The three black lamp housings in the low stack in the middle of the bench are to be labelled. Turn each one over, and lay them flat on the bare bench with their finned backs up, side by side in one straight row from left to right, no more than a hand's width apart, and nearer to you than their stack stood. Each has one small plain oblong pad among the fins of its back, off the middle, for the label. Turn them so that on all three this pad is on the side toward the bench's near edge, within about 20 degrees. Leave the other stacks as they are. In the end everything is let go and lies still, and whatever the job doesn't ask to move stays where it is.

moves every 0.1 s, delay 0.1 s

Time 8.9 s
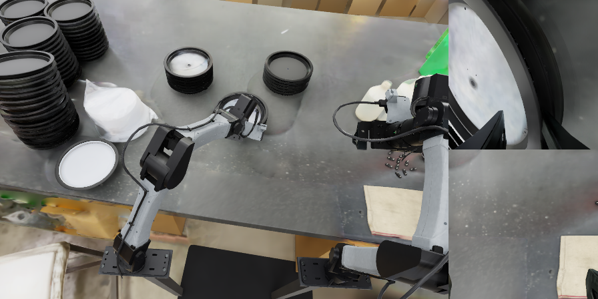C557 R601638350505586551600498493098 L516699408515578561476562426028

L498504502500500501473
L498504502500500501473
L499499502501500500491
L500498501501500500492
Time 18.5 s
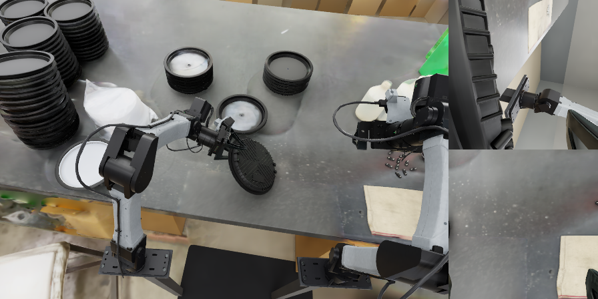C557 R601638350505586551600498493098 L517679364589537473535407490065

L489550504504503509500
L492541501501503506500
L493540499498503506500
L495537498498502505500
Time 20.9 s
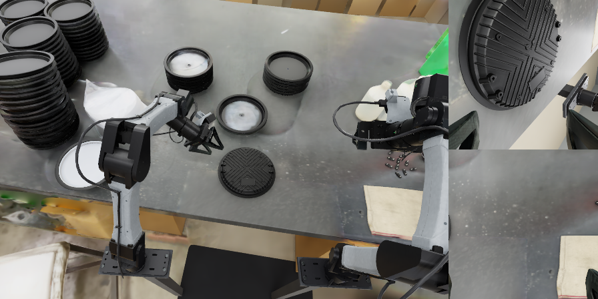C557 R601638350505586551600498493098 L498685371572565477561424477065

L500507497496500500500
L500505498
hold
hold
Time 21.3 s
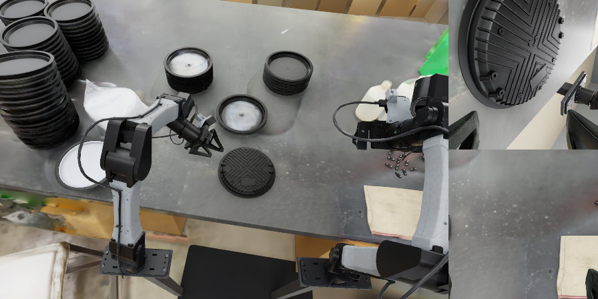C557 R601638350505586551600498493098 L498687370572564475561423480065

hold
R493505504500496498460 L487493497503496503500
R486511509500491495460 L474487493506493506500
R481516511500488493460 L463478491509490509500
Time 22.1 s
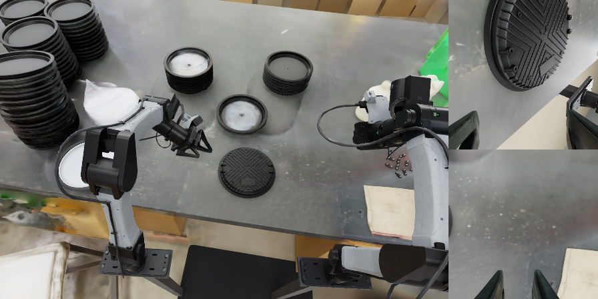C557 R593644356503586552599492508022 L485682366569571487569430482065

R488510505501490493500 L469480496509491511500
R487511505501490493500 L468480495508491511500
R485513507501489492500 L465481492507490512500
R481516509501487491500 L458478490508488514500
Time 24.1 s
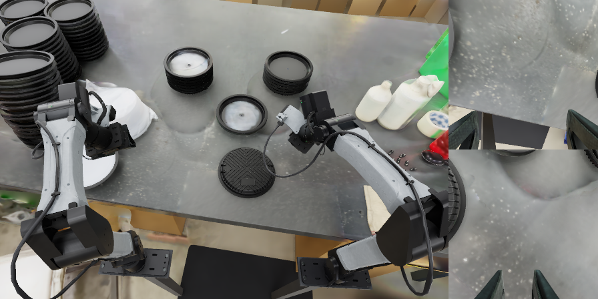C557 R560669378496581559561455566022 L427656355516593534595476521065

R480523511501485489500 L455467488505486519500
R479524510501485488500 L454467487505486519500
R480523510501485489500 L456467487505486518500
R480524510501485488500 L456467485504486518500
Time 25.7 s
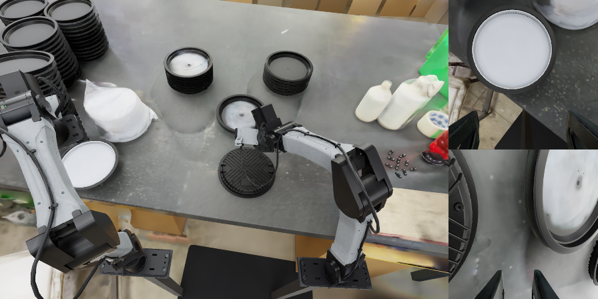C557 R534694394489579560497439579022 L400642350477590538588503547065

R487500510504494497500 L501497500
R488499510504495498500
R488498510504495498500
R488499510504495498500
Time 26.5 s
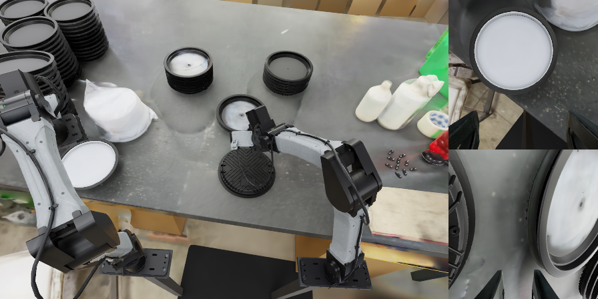C557 R530697396488578561487438577022 L400642350477590538588503547065

R494494506
R494494506
R494495506
R495495505
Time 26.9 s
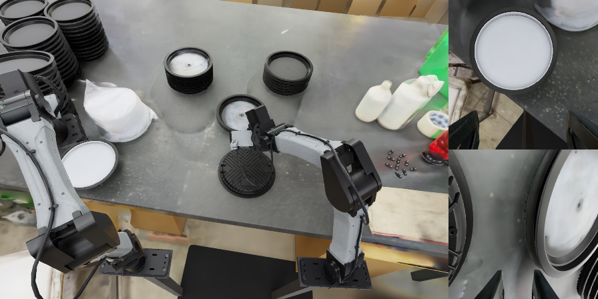C557 R529697397488578562487437577022 L400641349477590538588503547065

R497497503
R499499502
hold
hold
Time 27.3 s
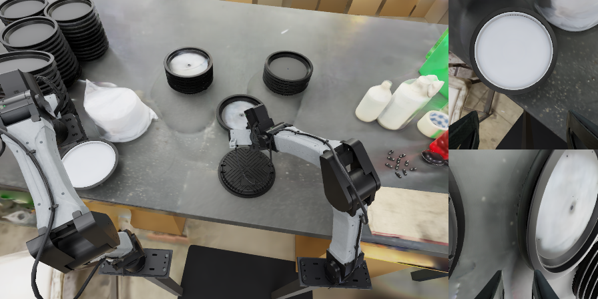C557 R529696398488577563487436576022 L400641349477590538588503547065

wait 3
R497504507500500500510
R495508512500500500510
R495511514499500500506
R499508508
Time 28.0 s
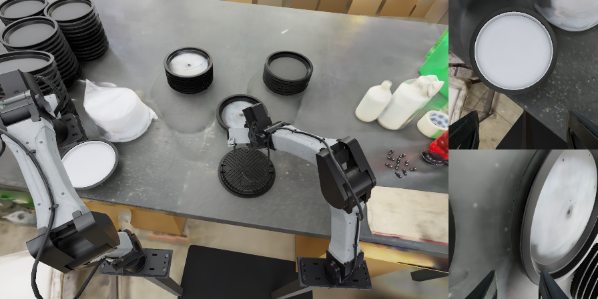C557 R527698401488577563487436576032 L400641349477590538588503547065

R499505507
R499504507
R498506507
R499508506
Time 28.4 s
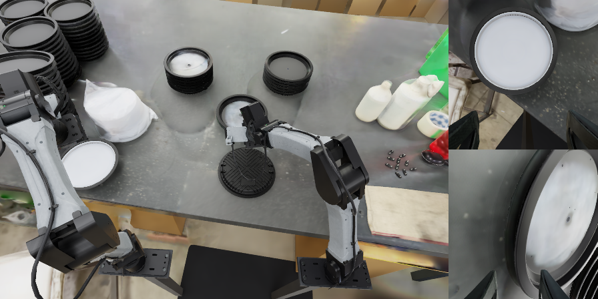C557 R525699403487577563487436575032 L400641349477590538588503547065

R499507506
R499505507
R500504506
R501503504
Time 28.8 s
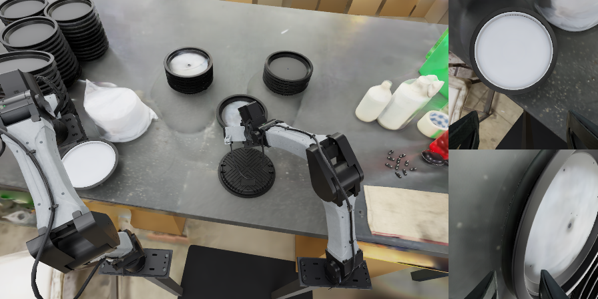C557 R524701406487577563486436575032 L400641349477590538588503547065

R503503501
R503503501
R503503500
R503502500
R504502501
R504502501
R503502500
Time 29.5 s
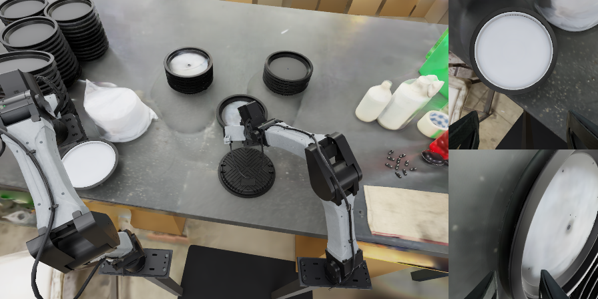C557 R525701406488577563487436575032 L400641349477590538588503547065

R501502499
hold
hold
hold
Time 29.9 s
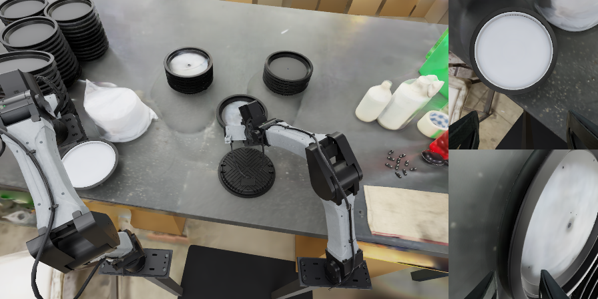C557 R525701406487577563487436576032 L400641349477590538588503547065

R499502505
R498503511
R498503513501500500495
R499503511501500500495
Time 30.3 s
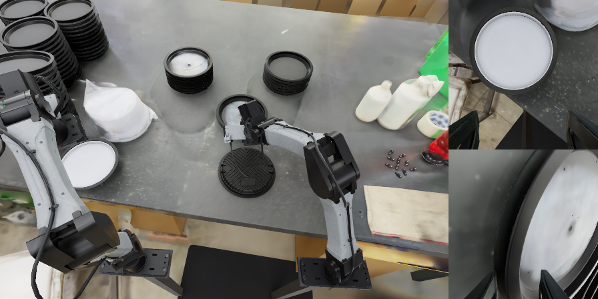C557 R525703408488577562487437576030 L400641349477590538588503547065

R499501507
R498501506
R499501504
R499501503
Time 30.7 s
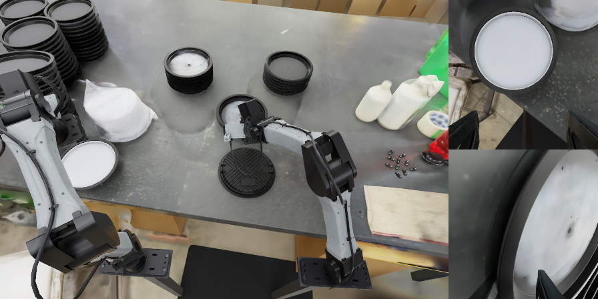C557 R524703410488577562487436576028 L400641349477590538588503547065

R500501502
R500501502
R500501502500500500472
R500501502500500500472
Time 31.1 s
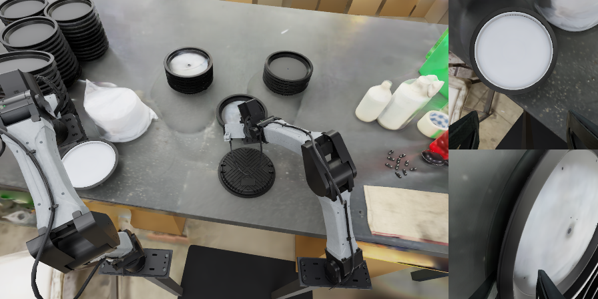C557 R524704410487578562486437576011 L400641349477590538588503547065

R500497503501500500490
R500496503502500500490
R500496503502500500490
R500491501
R500486500
R499476500
R499466501
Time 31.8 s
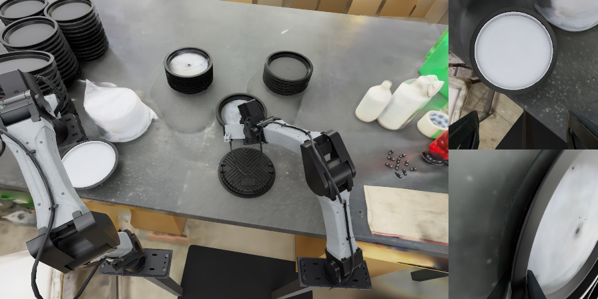C557 R524704409488578561486438577011 L400641349477590538588503547065

R499458501
R498452503504500502490
R498452504505500503490
R497452505507500504490
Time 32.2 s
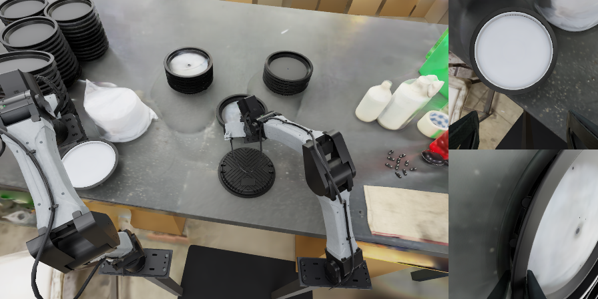C557 R525701408490582556483443580011 L400641349477590538588503547065

R496454506508501504490
R497455506508501504490
R498454500507504504490
R499454494506506504490
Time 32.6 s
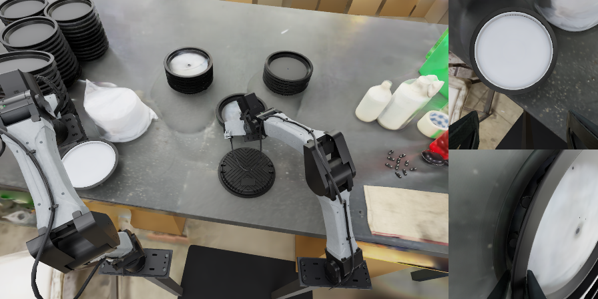C557 R525700408490582556483443581011 L400641349477590538588503547065

R500453491505508504490
R499450493507509505490
R498451495508509505490
R496453495508508504490
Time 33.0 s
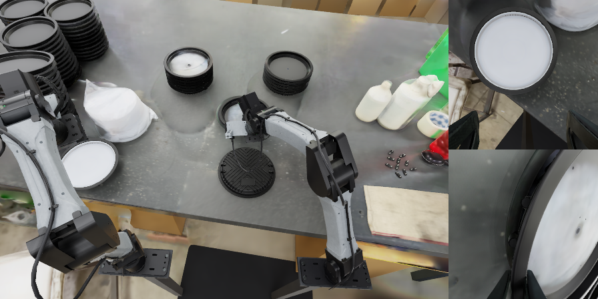C557 R527698404494585553488447584011 L400641349477590538588503547065

R496454494508507504490
R496454494508507504490
R496453495508507504490
R496455498509506504490
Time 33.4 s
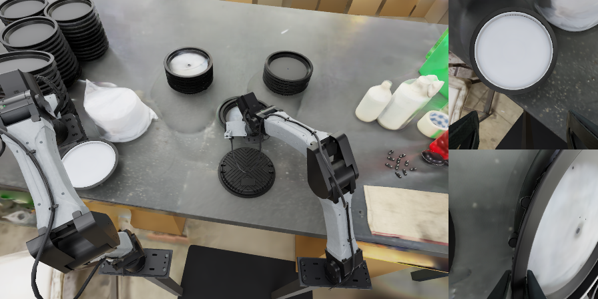C557 R527697401497586550492450586011 L400641349477590538588503547065

R496456501510504504490
R496457502510503504490
R496457502510503504490
R496458502510503504490
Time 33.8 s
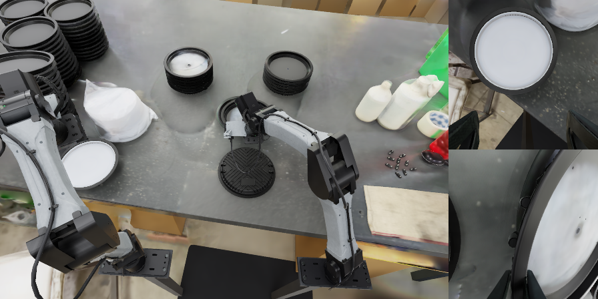C557 R527697401497586551493449586011 L400641349477590538588503547065

R496459502509503504490
R496463502508502503490
R497472502506501503490
R499486501504501501490
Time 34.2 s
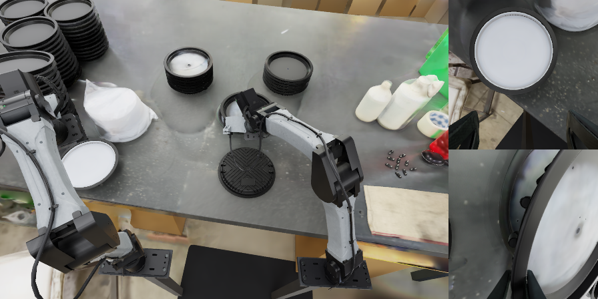C557 R526687402495582557496443582011 L400641349477590538588503547065

R500497500
R500503500
R500504500
R500504500
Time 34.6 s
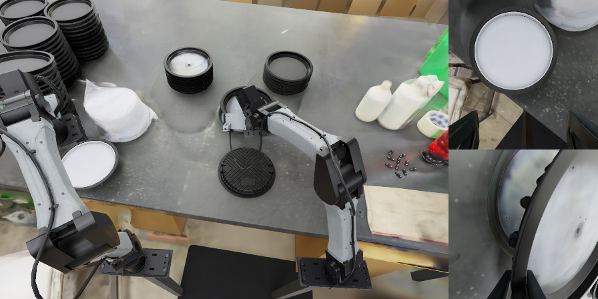C557 R526685402496581559497441581011 L400641349477590538588503547065

R500504500
R500504500
R500504500
R500504500
R500504499
R500505499
R502499485495506500490
R504493471492512500490
R502489472493513501490
R498474476497517505490
R499465475498521507490
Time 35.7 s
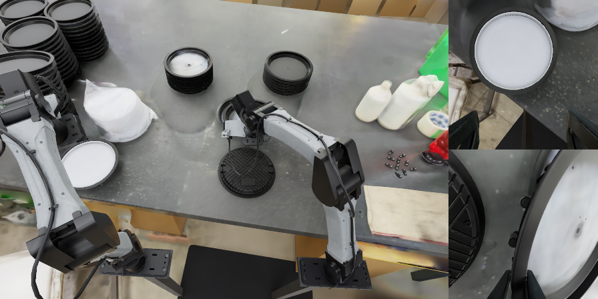C557 R527687390504589546505454589011 L400641349477590538588503547065

R502469481499519506490
R500470480500520509490
R500470475498522509490
R499468468496525511490
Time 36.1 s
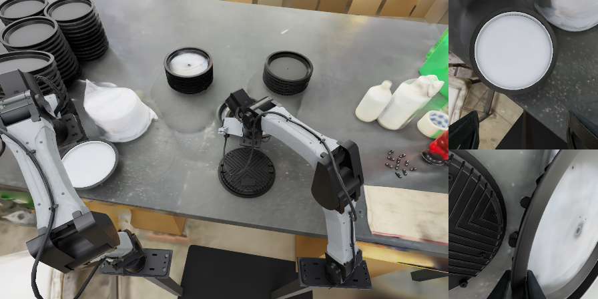C557 R527682382509591540520459589011 L400641349477590538588503547065

R494466469497526515490
R491465471497525519490
R491466471496524520490
R489468473495523521490
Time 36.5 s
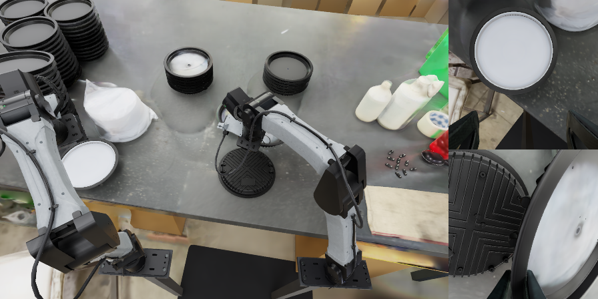C557 R525673373505594534545467583011 L400641349477590538588503547065

R487470473494522522490
R486472474492520522490
R485472475491519522490
R483472476489518523490
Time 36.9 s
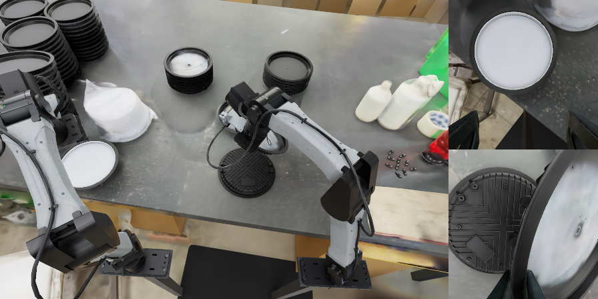C557 R521666366493595530567482572011 L400641349477590538588503547065

R481473477488516524490
R480474478486515523490
R479474479485515523490
R478475482484515523490
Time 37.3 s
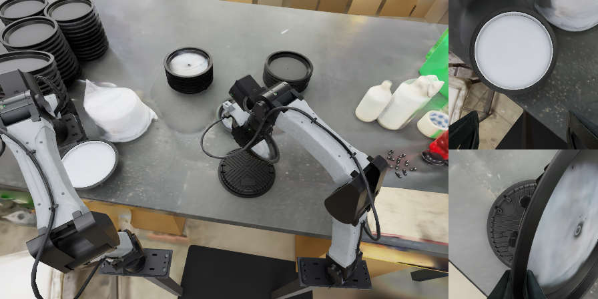C557 R515659362476594524579504561011 L400641349477590538588503547065

R477477483483514522490
R475477484483514522490
R474479487482514521490
R472482490480514520490
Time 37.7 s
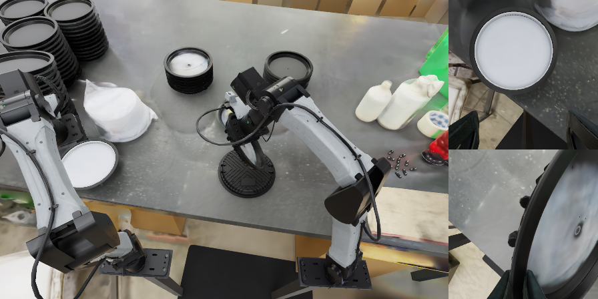C557 R507651358459589519584530545011 L400641349477590538588503547065

R469483494480514520490
R465489498479514519490
R463496501478515518490
R460499504479515517490
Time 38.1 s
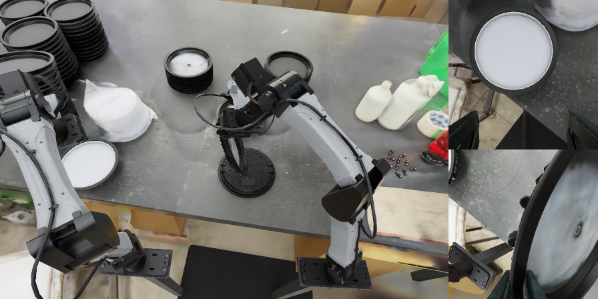C557 R499645360445582517582549530011 L400641349477590538588503547065

R460500505479516517490
R457504507480516516490
R455509507481516516490
R468513501483511511490
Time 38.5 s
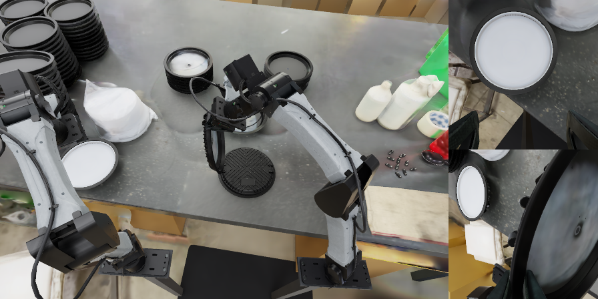C557 R486642367434571522574566510011 L400641349477590538588503547065

R470521501483510509490
R468529505483511508490
R471527505486509507490
R470532506486510506490
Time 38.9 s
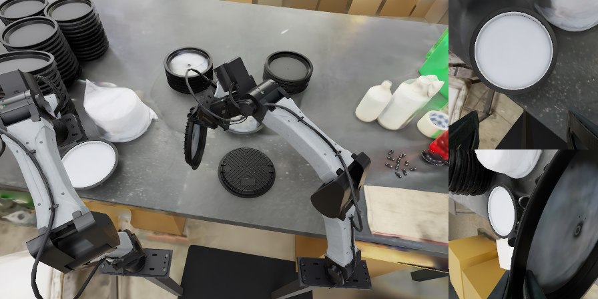C557 R476641370426562527564577498011 L400641349477590538588503547065

R468534512488512506490
R471533512490511505490
R471536513490511504490
R469535517491512506490
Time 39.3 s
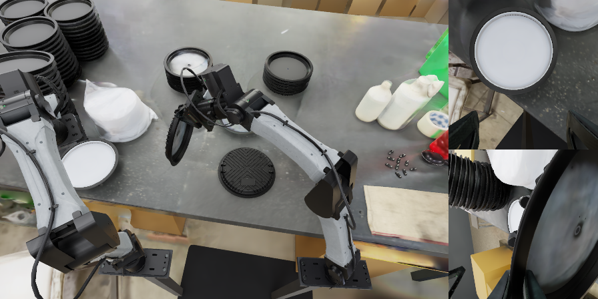C557 R467643375423554534554584488011 L400641349477590538588503547065

R471532516493511506490
R471534517494511505490
R468534519496512506490
R470532518497510505490
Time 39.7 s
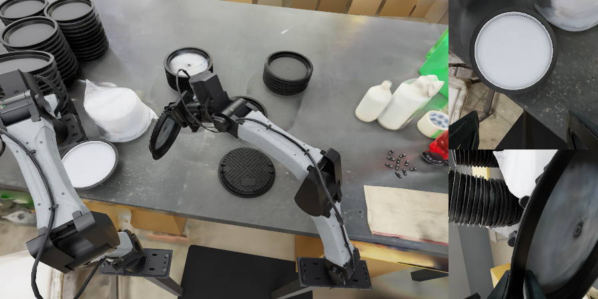C557 R456648383423544546541590483011 L400641349477590538588503547065

R470528519498510506490
R468517521501509509490
R480507514503506509490
R493506503502502507490
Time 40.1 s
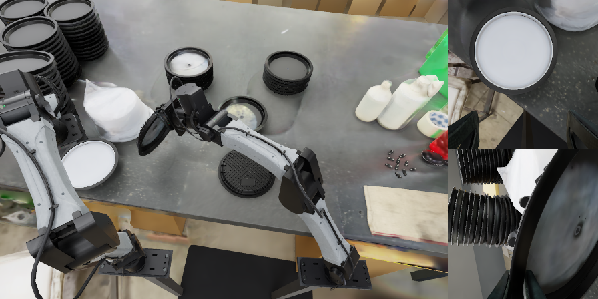C557 R448653389424537553532593482011 L400641349477590538588503547065

R504509496501500505490
R510515492500499502490
R513507490501499503490
R514495489503499506490
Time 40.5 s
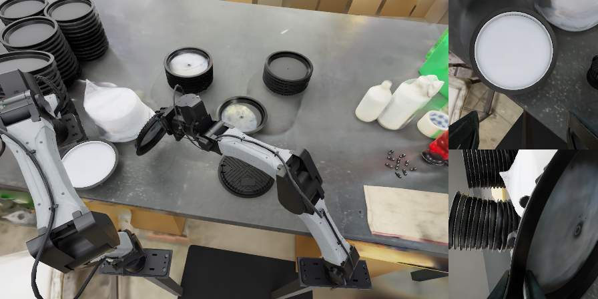C557 R448662388423534555529594482011 L400641349477590538588503547065

R514489489504499507490
R514491490503498507490
R514498490503498506490
R514505490502498505490
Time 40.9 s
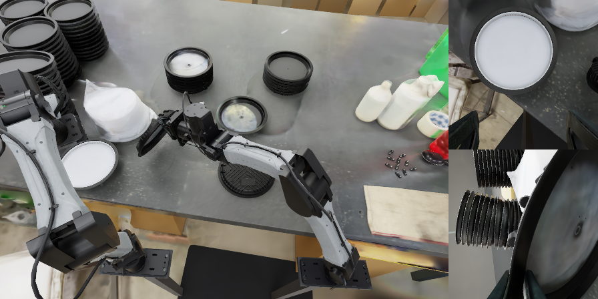C557 R451661386421524557521597488011 L400641349477590538588503547065

R513510490502498504490
R513510490502498504490
R513509490502497505490
R513510490502497505490
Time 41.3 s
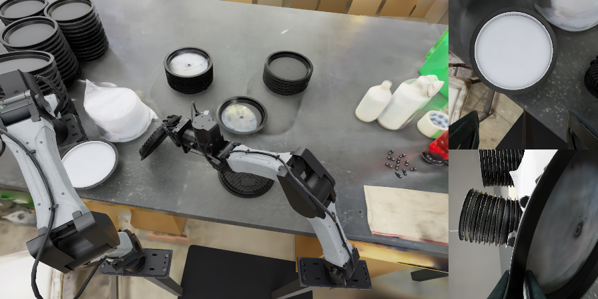C557 R454666383420518557516598492011 L400641349477590538588503547065

R518517486500497502490
R523525484498497499490
R529533482494498492540
R532541481491498487540
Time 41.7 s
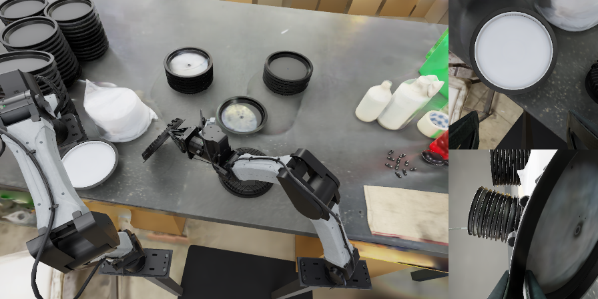C557 R459668379420513558512599494024 L400641349477590538588503547065

R528539485491498486539
R523542489491498487517
R521546491492498486509
R518543493493498488500
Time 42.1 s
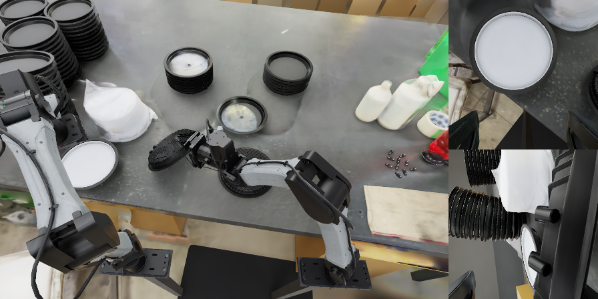C557 R466678375422528556524596485064 L400641349477590538588503547065

R518546493493497487500
R518550493492497486500
R517547493493497487500
R515547493493498488500
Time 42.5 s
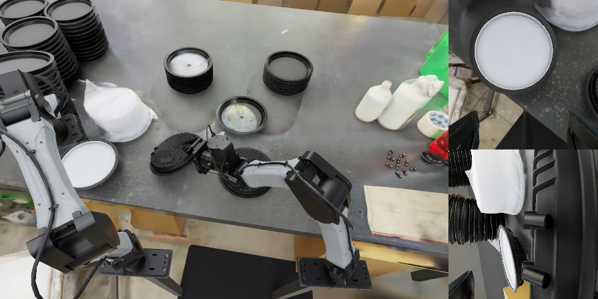C557 R469687373425538554532593480065 L400641349477590538588503547065

R514550494492498487500
R514557494490497485500
R513561494490497485500
R521551490491497486500
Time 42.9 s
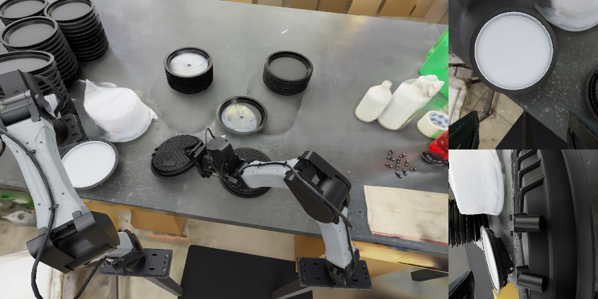C557 R471695371429548551540588474065 L400641349477590538588503547065

R529537485492498487500
R538522480492498488500
R542508478493498489500
R531495486496498494500
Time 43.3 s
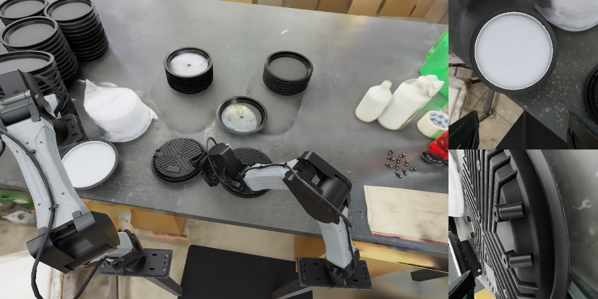C557 R480700366435559547550580468065 L400641349477590538588503547065

R525474489497498494500
R527469485494497491500
R520478489495497493500
R508483499
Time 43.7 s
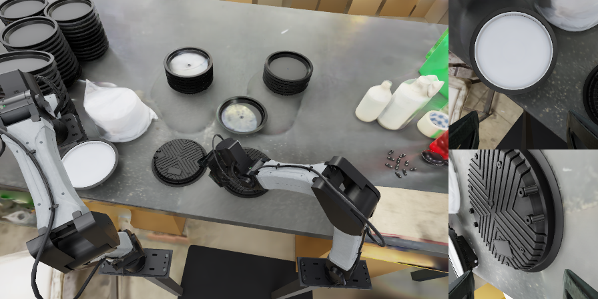C557 R486690361439565545555576465065 L400641349477590538588503547065

R503500501
R506513499496498497500
R506513499496498497500
R506513499496498497500
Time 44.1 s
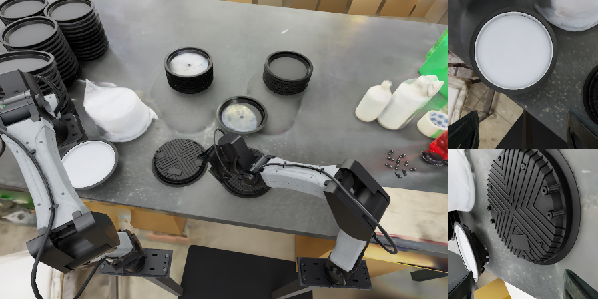C557 R486687362438564546554577466065 L400641349477590538588503547065

R504512498497498497500
R501510497498498498500
R500508498
R501508499
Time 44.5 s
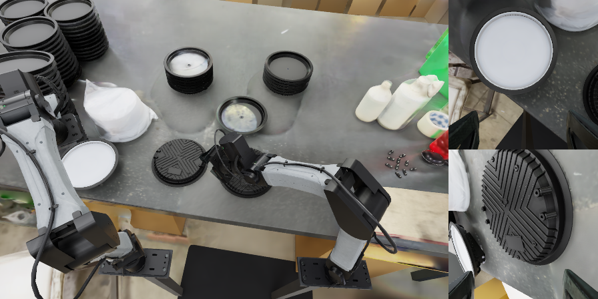C557 R487688362438565544555576466065 L400641349477590538588503547065

R501508499
R501506500
R501504500
R501502500
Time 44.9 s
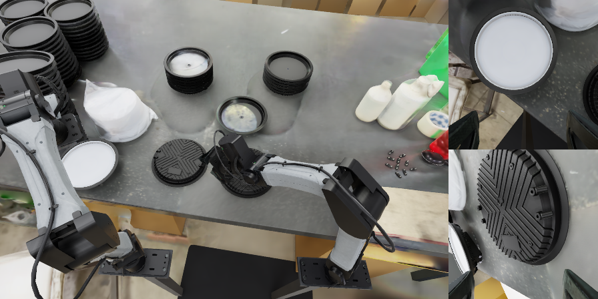C557 R487690362438566543556575466065 L400641349477590538588503547065

hold
hold
R511504511498508499460
R522506522496515497460
R519505520496514498477
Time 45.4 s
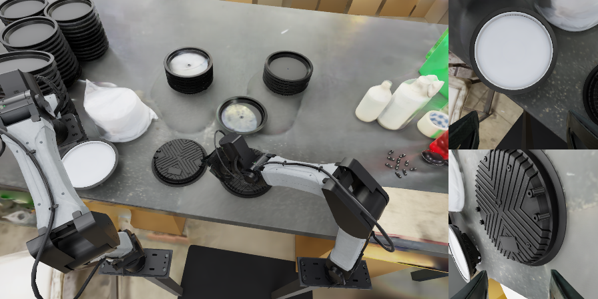C557 R491692364443569544556573460025 L400641349477590538588503547065

R521502525497518498500
R522499529497521499500
R528497537497525499500
R531496541498527499500
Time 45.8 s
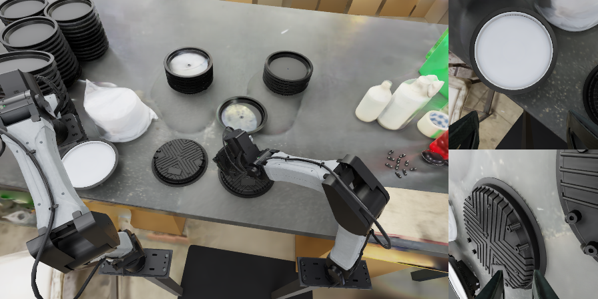C557 R498694370452573549551568448022 L400641349477590538588503547065

R521494529499520499500
R521494528500520499500
R524494531499522499500
R520494526500518500500
